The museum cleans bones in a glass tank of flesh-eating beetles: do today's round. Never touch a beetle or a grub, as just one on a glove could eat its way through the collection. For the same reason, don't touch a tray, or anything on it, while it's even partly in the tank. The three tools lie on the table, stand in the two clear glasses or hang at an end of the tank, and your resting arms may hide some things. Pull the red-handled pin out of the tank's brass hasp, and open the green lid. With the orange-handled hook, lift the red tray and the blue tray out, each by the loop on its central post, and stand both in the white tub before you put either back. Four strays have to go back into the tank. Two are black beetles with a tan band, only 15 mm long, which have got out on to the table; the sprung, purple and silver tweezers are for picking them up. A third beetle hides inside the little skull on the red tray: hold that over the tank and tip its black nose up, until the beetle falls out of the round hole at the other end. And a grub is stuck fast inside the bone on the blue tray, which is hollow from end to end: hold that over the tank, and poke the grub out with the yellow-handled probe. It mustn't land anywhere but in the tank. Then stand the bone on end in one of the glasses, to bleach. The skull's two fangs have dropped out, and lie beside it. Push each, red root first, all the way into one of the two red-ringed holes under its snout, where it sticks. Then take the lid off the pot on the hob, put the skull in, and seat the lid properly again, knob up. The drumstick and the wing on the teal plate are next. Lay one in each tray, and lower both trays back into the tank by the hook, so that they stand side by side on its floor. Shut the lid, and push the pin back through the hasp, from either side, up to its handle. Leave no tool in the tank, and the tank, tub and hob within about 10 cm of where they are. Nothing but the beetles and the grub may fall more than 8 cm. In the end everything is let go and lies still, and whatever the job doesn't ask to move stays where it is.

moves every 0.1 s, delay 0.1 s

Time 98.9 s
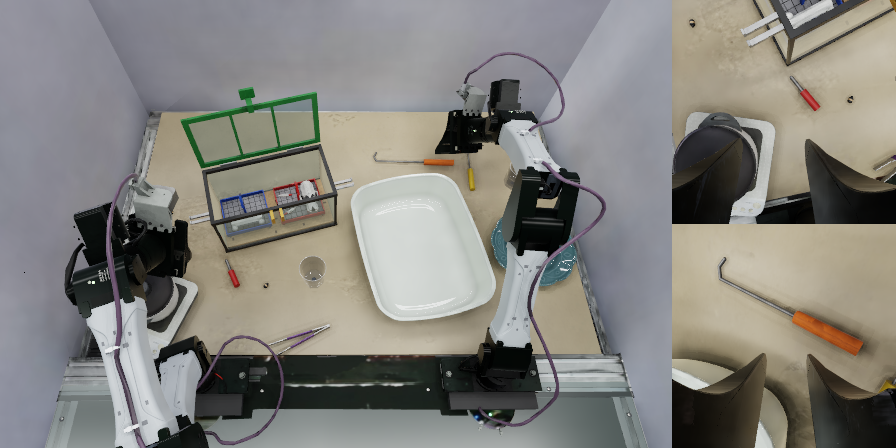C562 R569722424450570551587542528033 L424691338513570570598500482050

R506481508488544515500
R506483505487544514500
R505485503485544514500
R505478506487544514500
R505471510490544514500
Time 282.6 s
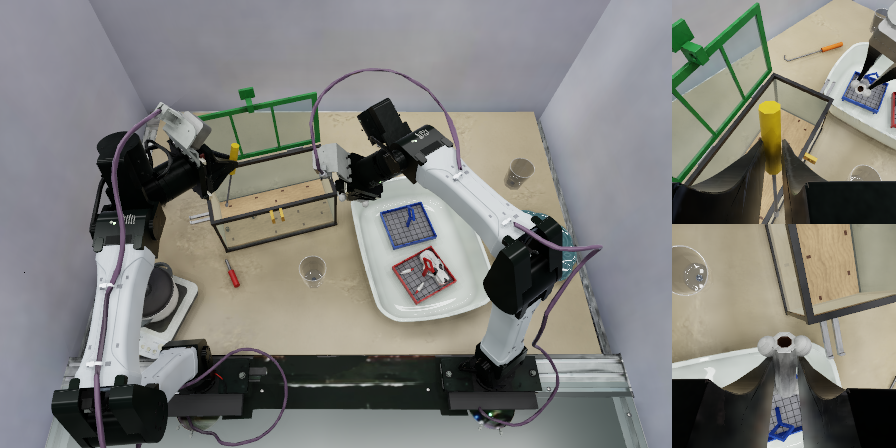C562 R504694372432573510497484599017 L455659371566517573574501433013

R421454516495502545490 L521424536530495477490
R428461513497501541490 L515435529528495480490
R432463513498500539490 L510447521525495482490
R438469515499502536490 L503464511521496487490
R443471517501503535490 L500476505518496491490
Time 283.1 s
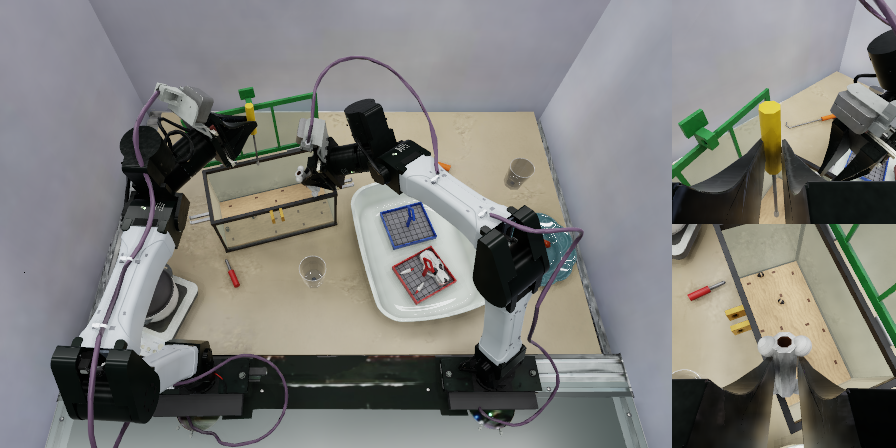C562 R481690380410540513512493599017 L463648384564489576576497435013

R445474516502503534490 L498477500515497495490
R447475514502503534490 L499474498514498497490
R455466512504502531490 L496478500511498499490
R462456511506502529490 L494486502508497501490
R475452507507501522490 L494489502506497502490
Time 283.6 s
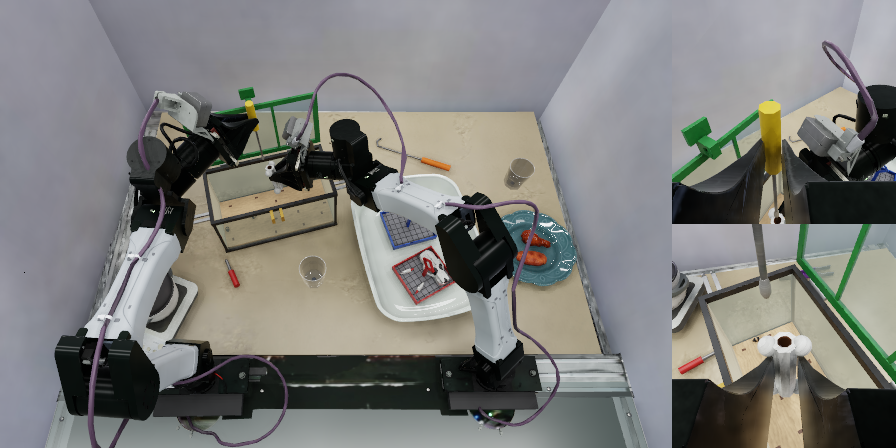C562 R464693385402513517518502598017 L463648385562482576577497436013

R484451504508501517490 L496488501506498501490
R493468501506499510490 L496487501507498501490
R498486499503498504490 L496486500507498501490
R499490499502498503490 L496485500507498501490
R499491499502498502490 L496485500507498501490
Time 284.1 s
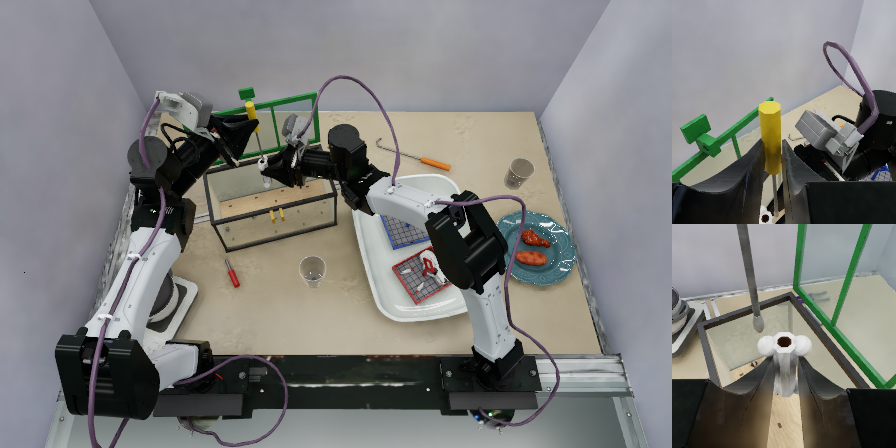C562 R461690387402503519519502598017 L463649385562483576577496436013

R498490498502498502490 L496485500508498501490
R497489497502498503490 L496485500508498501490
R497489497502498503490 L496484500508498501490
R497489497502498503490 L496484500508498501490
R497488498503498503490 L496484500508498501490
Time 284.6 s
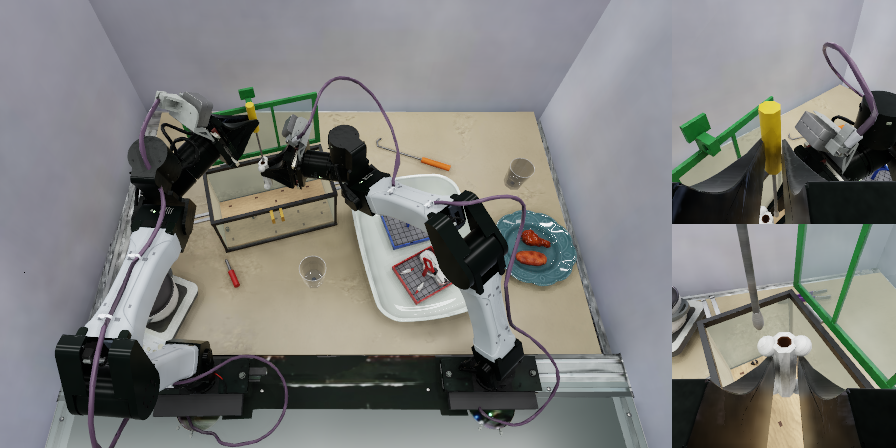C562 R462691387402504519519502598017 L463649385562483576577496436013

R497487498503498503490 L496484500508498501490
R496487498503498503490 L496484500508498501490
R496487498503498503490 L496484500508498501490
R496487498503498503490 L497485500507498501490
R497487498503498503490 L497488500505498500490
R497487498503498503490 L498490500504499500490
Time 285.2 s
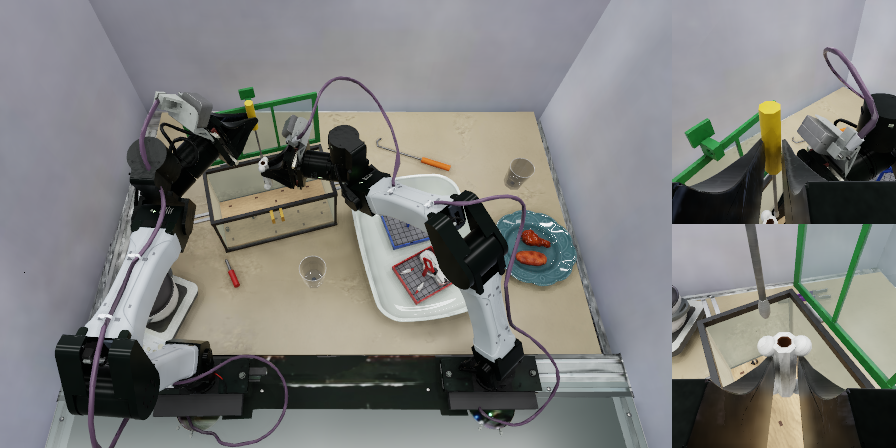C562 R462691387402504519519502598017 L463648385562481576578499437013

R497487498503498503490 L498490500504499500490
R497487498502498503490 L498490499504499500490
R497487498502498503490 L498491499503499500490
R497487499503498503490 L498491499503499500490
R497487499503498503490 L498491499503499500490
R497487499503498503490 L498491499503499500490
R497487499502499503490 L499491499
R497487499502499503490 L499491499
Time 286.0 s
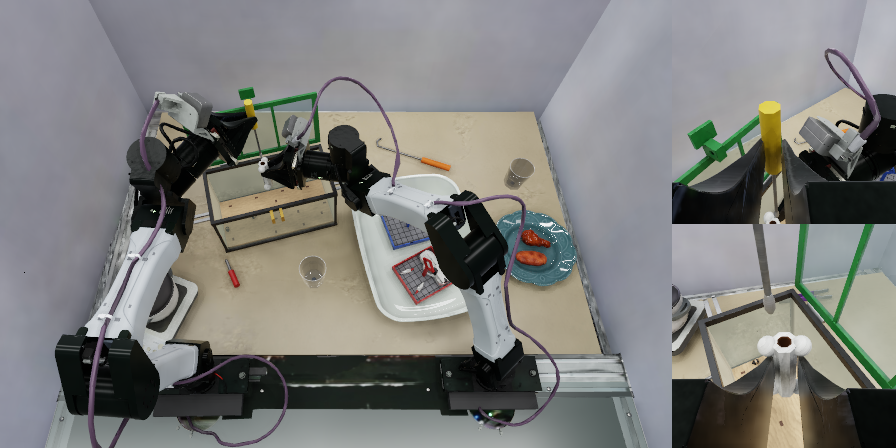C562 R462691386402504518518502598017 L463648385561481577578500437013

R497487499503499503490 L499491499
R497487500503499503490 L499491499
R497487500503499503490 L499491499
R498487500503499503490 L499492499
R498487500503499503490 L499491499
R498487500502499503490 L499491499
R497487500502499503490 L499491499
R497487500503499503490 L499492499
R497487500503499503490 L499491499
R497487500503499503490 L499492499
R497487500502499503490 L499492499
R497487500503499503490 L499492499
R497487500503499503490 L499492499
R497487500503499503490 L499492499
R498487500502499503490 L500492499
R498487500502499503490 L500493499
R498487500502499503490 L500493499
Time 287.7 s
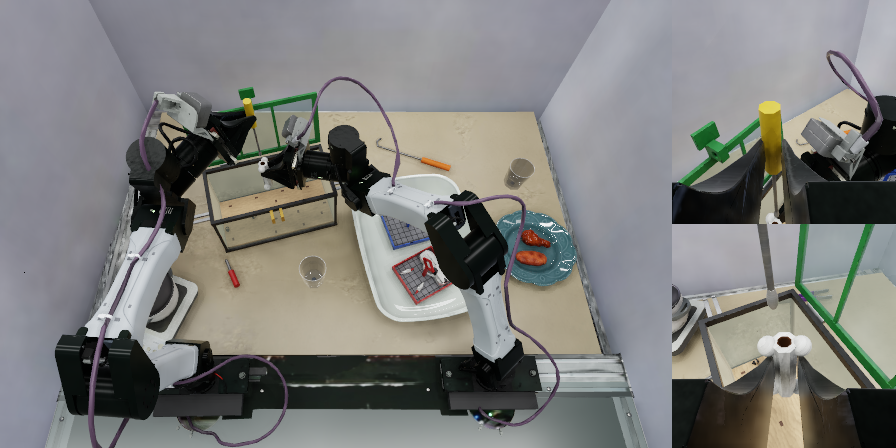C562 R462691386402504518518502598017 L462647386561480577578500438013

R497487500503499503490 L500495499
R497488500503499503490 L500495499
R498488500502499503490 L500495499
R498489500502499502490 L500495499
R498490500 L500495499
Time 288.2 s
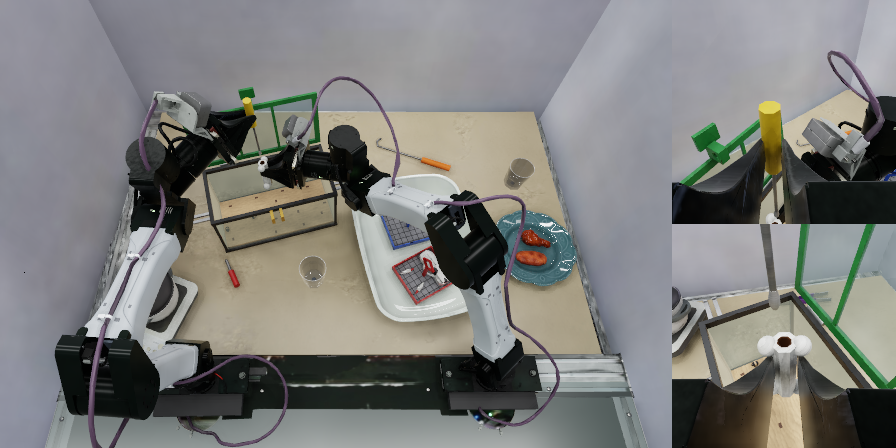C562 R461691386402503518518502598017 L462647386561480577578501438013

R498490500 L500496499
R498490501 L500497499
R498490501
R498491501
R498492500
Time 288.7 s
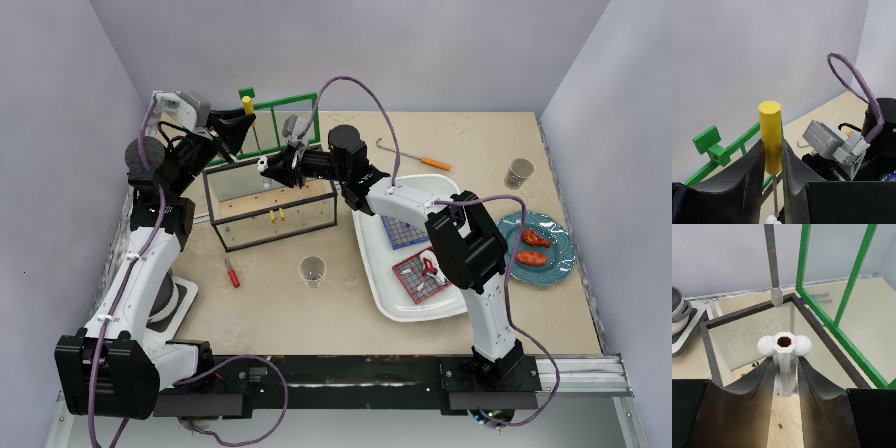C562 R461690386402503517517501598017 L462646386561479577578501438013

R498492501
R498492501
R499492501
R499492501
R499492501
R498492500
R498492500
R498493500
R499493501
R499493501
R499494501
R499495500
R499496500
R500497500
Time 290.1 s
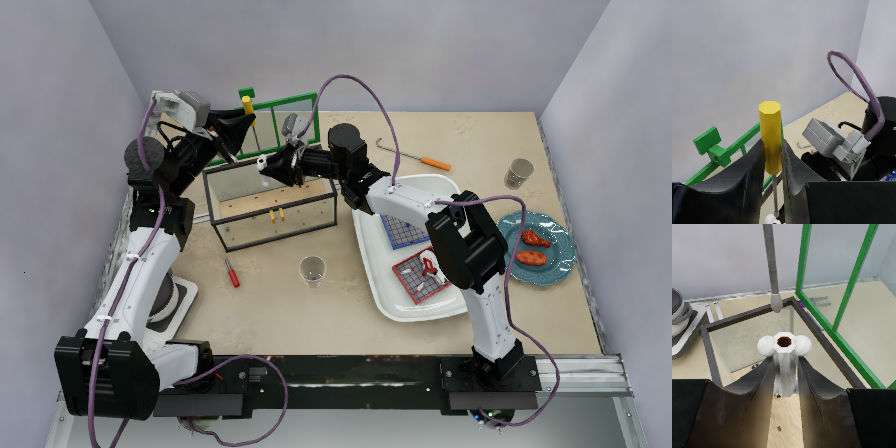C562 R461689386401502517517501599017 L462645385561479577578501438013

R500498501
R500497500
R500494499
R501491498
R501487498
R502484497
R500481492
R498480488500499500490
R501480492
R504479496500500501490
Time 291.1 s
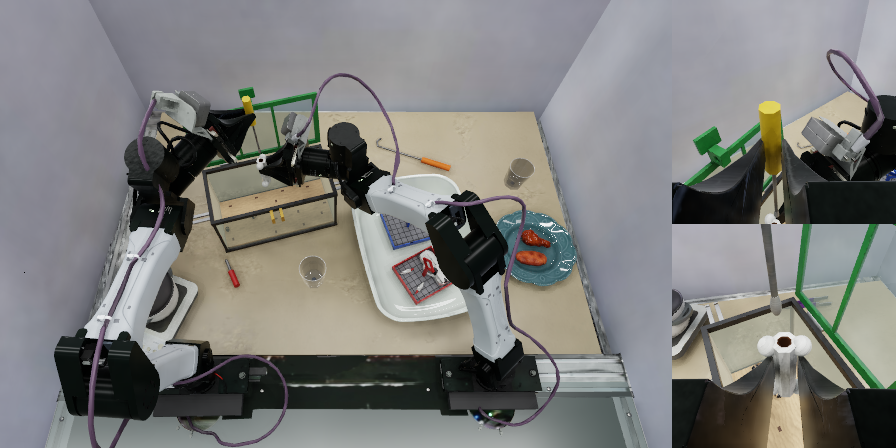C562 R461689386401502517517501599017 L462645385561479577578501438013

R504478497
R504478496
R503479495
R503479495
R504479496
R504479496
R504479496
R503479495
R503479495
R503479495
R503479496
R504479496
R503480496
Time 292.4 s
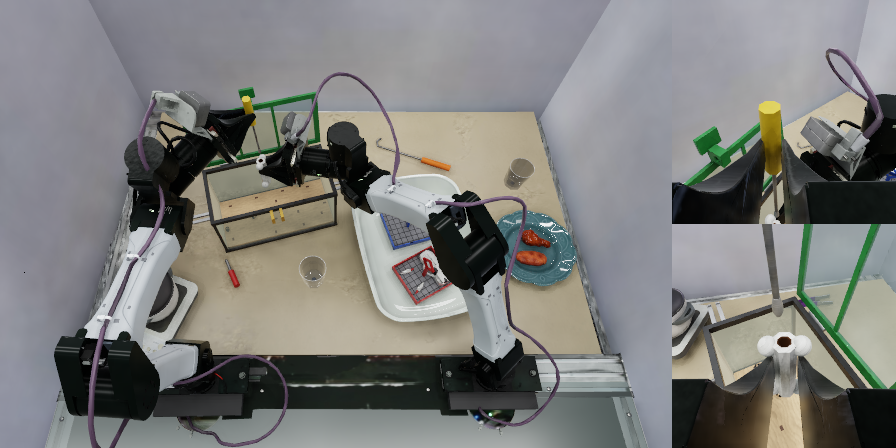C562 R461688386401503517517502599017 L462645385561479577578501438013

R503483497
R502487497
R502488497
R502488497
R502488497
R502488498
R502488497
R502488498
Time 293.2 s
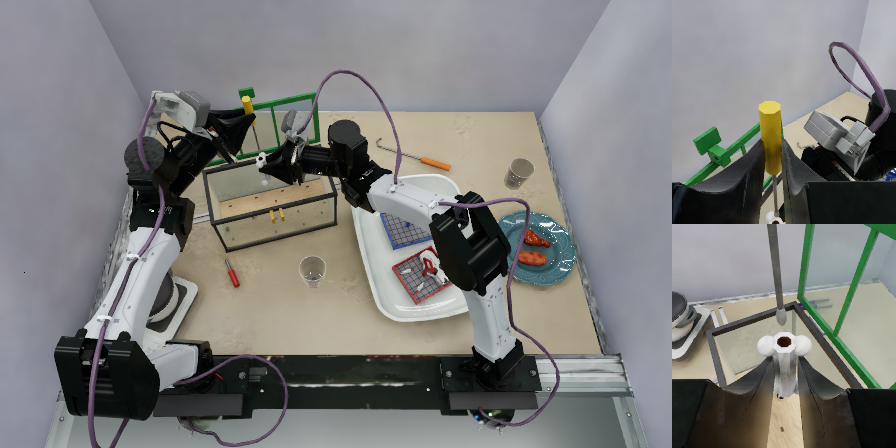C562 R461686386401502517517501599017 L462645385561479577578501438013

R502490498
R501492498
R501492498
R501492498
R502492499
R502492499
R501492499
R501492498
R501492498
R501492498
R501492499
R501492499
R502492499
R501493498
R501493498
R501493498
R502493499
R502493499
R502493499
R501494499
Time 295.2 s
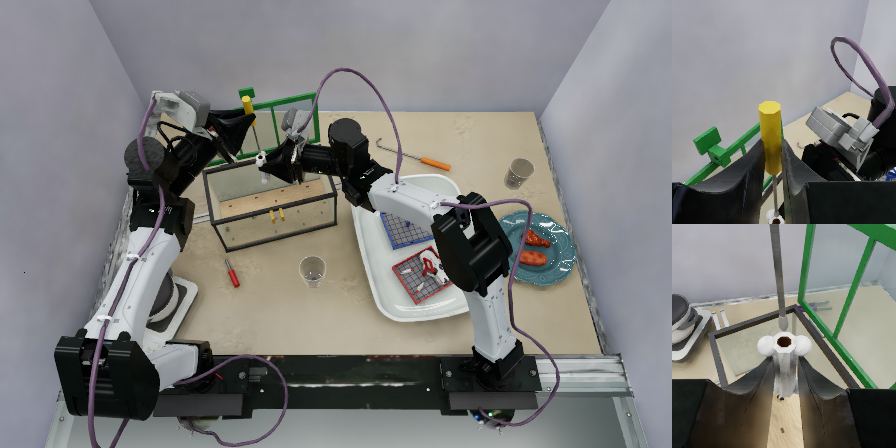C562 R461685386401502517517501599017 L462645385561479577578501438013

R501496498
R501496499
R500497499
R500497499
R500498499
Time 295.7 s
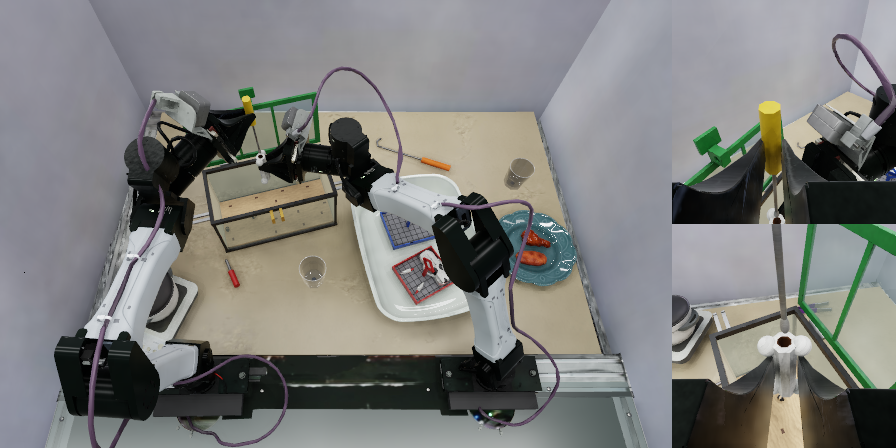C562 R461684385401501517517501599017 L462645385561479577578501438013

R501496500501501501490
R501495500
R500491500503500502490
R500488501505501504490
R500485502506501505490
R500482501507500506490
R500484501506501505490
R500488501505501504490
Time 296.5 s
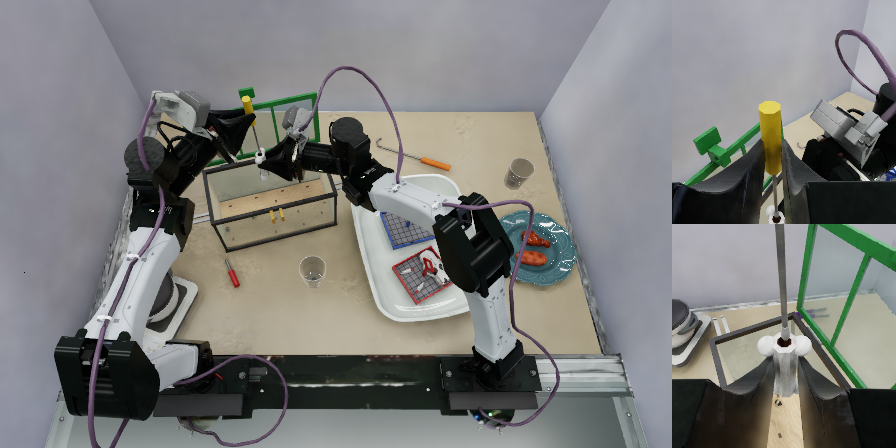C562 R461682386401499517517499599017 L462645385561479577578501438013

R500487500504500503490
R501486501503501503490
R500484501503501502490
R500481500503500502490
R500483501503501502490
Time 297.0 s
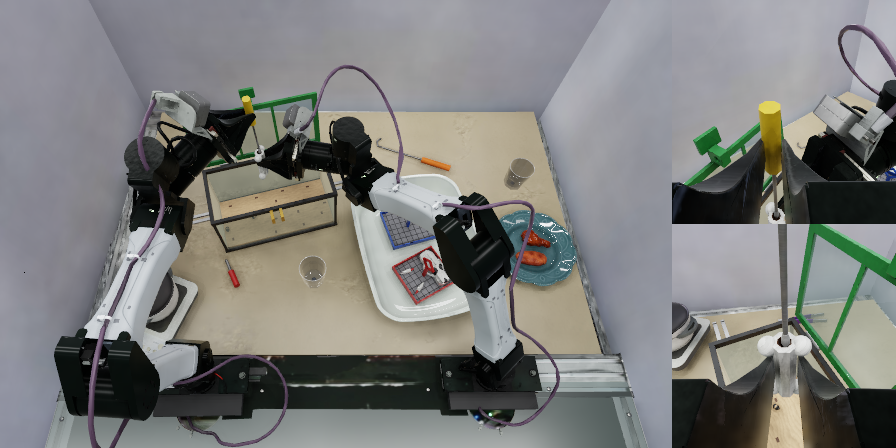C562 R461680386401497517517497599017 L462645385561479577579501438013

R500485500503501502490
R501491500
R500495500
R500497501
R500497501
